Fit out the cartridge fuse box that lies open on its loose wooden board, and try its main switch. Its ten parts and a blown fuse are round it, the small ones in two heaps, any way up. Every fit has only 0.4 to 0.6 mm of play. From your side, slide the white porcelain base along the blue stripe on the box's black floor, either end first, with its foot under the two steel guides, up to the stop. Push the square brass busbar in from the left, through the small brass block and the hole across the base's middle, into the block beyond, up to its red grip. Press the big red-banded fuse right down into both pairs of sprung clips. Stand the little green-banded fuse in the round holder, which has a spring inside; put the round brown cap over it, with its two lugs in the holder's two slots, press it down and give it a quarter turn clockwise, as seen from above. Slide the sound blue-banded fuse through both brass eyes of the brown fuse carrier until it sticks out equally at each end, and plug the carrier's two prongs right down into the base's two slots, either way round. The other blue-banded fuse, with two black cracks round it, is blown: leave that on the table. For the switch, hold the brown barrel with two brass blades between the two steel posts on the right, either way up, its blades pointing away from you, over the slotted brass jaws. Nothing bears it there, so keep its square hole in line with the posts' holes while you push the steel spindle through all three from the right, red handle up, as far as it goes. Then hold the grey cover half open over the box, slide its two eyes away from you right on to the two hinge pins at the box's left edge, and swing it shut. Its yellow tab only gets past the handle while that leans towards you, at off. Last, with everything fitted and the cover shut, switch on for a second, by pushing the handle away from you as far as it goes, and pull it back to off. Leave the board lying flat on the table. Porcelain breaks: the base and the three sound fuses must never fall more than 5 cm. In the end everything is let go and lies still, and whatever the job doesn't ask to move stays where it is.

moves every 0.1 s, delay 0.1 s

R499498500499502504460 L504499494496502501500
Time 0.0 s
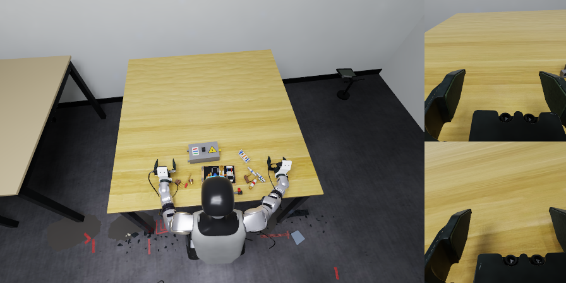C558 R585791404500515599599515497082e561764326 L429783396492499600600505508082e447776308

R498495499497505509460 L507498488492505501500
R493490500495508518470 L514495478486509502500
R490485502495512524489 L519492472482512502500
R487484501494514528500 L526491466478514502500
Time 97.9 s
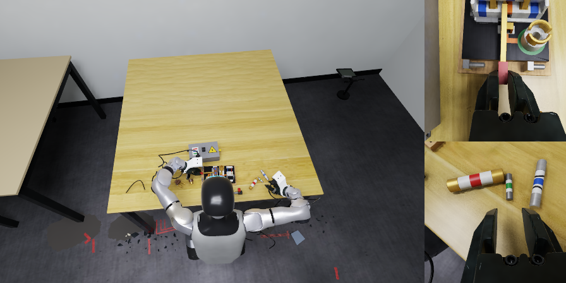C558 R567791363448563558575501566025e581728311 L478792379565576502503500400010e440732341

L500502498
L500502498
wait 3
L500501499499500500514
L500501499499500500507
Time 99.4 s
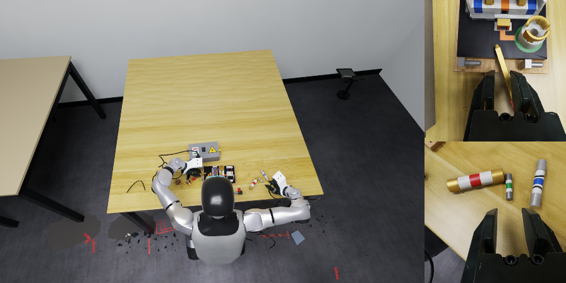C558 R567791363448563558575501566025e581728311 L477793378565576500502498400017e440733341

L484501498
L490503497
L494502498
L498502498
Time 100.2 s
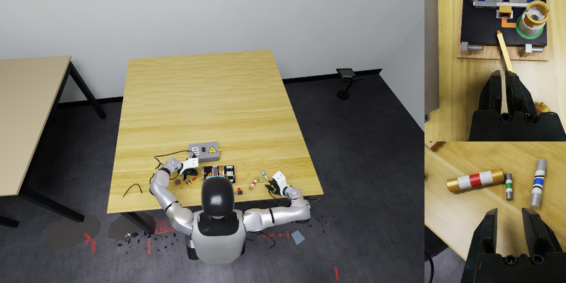C558 R567791363448563558575501566025e581728311 L473792378566575502503500400003e438733340

L499502499
hold
hold
L504500500
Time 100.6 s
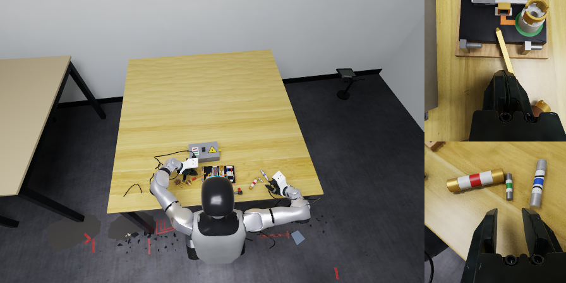C558 R567791363448563558575501566025e581728311 L472792378565576501503499400000e438733340

L508500500
L510500500
L512500499
L512500499
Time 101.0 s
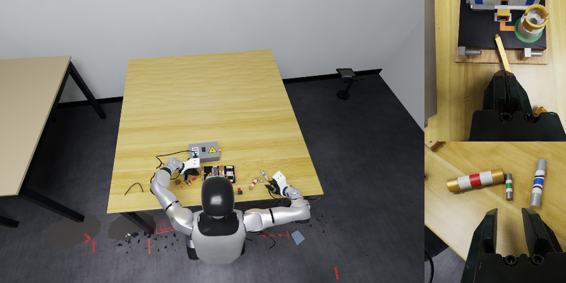C558 R567791363448563558575501566025e581728311 L475793378565576501502499400000e439733341

L512500499
L511500500
L511500500
L510500500
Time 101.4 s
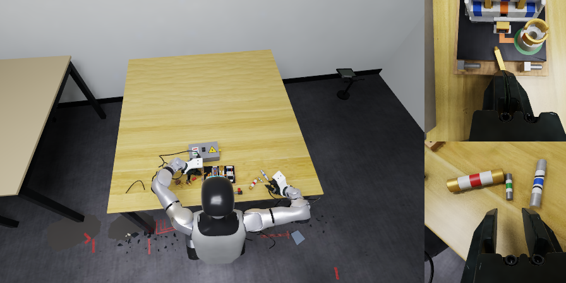C558 R567791363448563558575501566025e581728311 L478793378565576501502499400000e440732341

L509500499
L508500499
L509500498
L509500498
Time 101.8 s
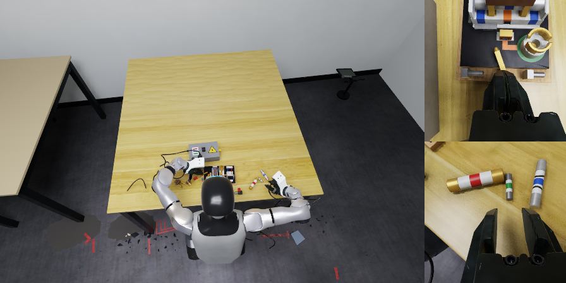C558 R567791363448563558575501566025e581728311 L480792379565576502503501400000e441732342

L510501497
L510501497499501499500
L510501496
L506502497
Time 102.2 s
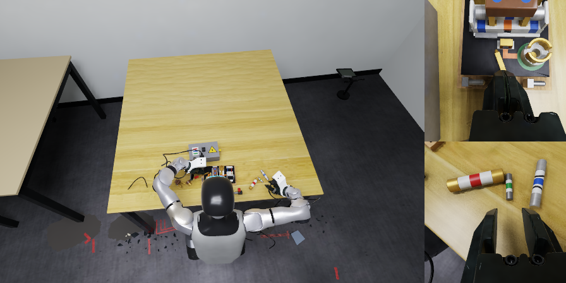C558 R567791363448563558575501566025e581728311 L483792379565576502502501400000e442731342

L503502497
L500502497
L496503497499499500500
L495503498
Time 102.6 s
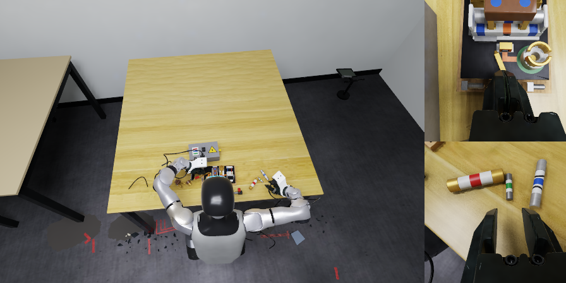C558 R567791363448563558575501566025e581728311 L483792379566575502502501400000e442732343

L496503498
L498503498
L498503498
L498503498
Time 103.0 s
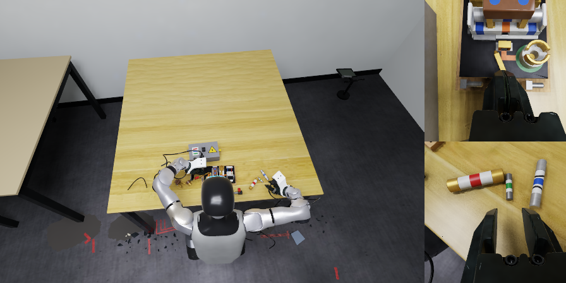C558 R567791363448563558575501566025e581728311 L483792378566575502502501400000e441732342

L498503498
L498503498
L498503498
L498503499
L499502499
L499502499
L499502499
L499502499
L499502499
L499502499
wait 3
L499502499
L497501499
L495501500
L493502499
L491502499499500502500
L494502500
L500502500
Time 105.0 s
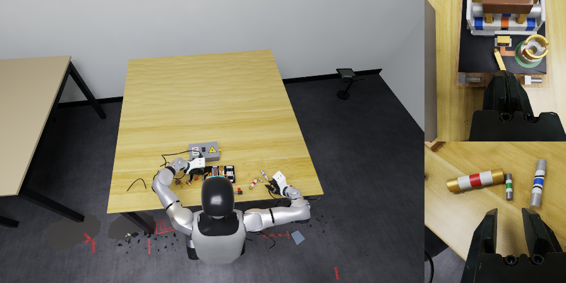C558 R567791363448563558575501566025e581728311 L481792378566575502503500400000e441732342

L505500500
L508500499501501499500
L510499498
L511499499
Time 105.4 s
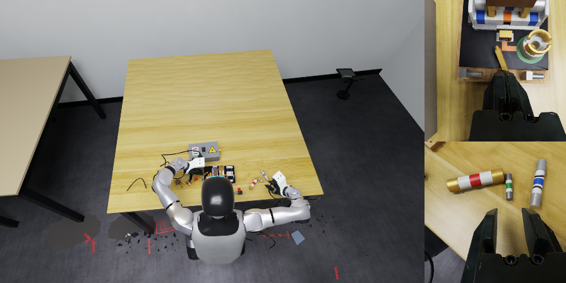C558 R567791363448563558575501566025e581728311 L480792378565576502504499400000e441732342

L513499498
L514499498500503498500
L513499498500503498500
L512499498500503498500
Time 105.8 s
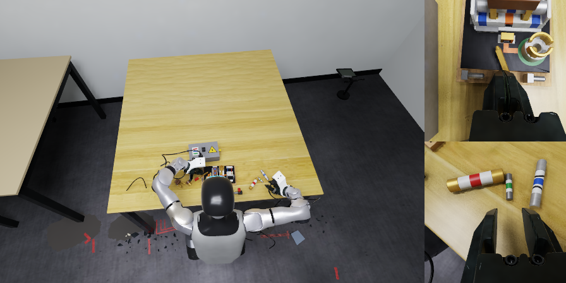C558 R567791363448563558575501566025e581728311 L481792379564577503505500400000e441731342

L508500497
L505501497500502499500
L502501498
L503501498
L504501498
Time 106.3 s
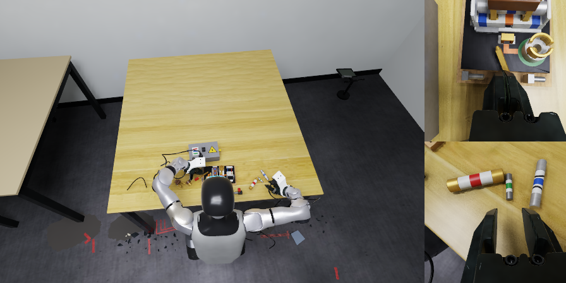C558 R567791363448563558575501566025e581728311 L481792379565576503504500400000e441731342

L504501497
L505501497
L505501497
L504501497
L504501497
L505501497
L505501497
L505501497
L505501497
L504501497
L504501498
L505501498
L500501497
L496502497
L499501496
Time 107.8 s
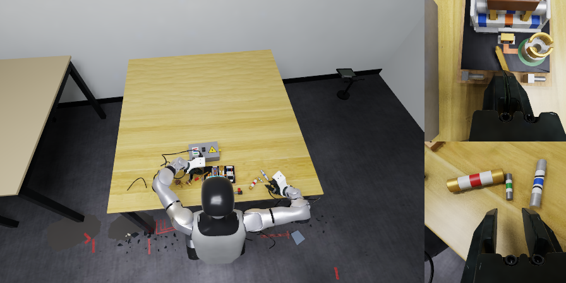C558 R567791363448563558575501566025e581728311 L481792379565576503504500400000e441732342

L502501497
L506500497
L511494501502502497500
L512491504503502497500
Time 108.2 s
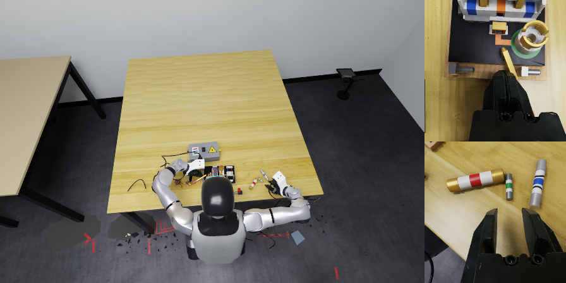C558 R567791363448563558575501566025e581728311 L480795376563577499504496400000e441733342

L512490505504502497500
L513490505504502496500
L513489506504502496500
L514489506504502496500
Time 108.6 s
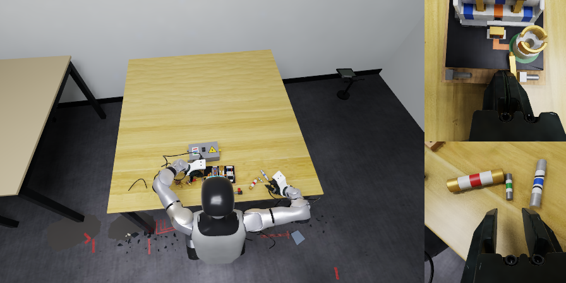C558 R567791363448563558575501566025e581728311 L481795376563577499503496400000e441733342

L515488506504502496500
L515487505504502495500
L514487505504502495500
L511488507504501496500
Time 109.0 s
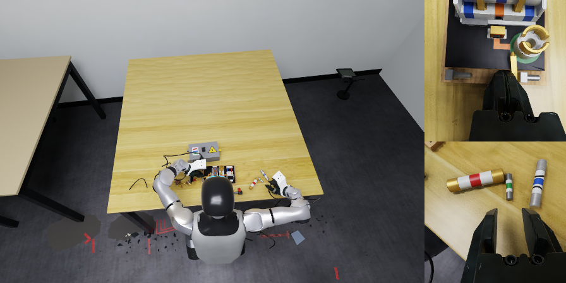C558 R567791363448563558575501566025e581728311 L481795376562578499503496400000e442733342

L508488507504501496500
L505489507504501496500
L504489506504501497500
L505489507504501497500
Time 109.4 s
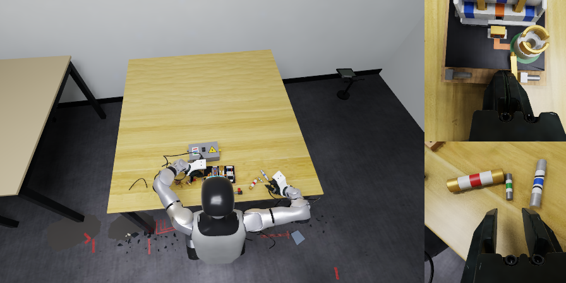C558 R567791363448563558575501566025e581728311 L481795376563578499504496400000e441733342

L505490506504501497500
L506490506504501497500
L506490506504501497500
L506490506504501497500
L506491505504501497500
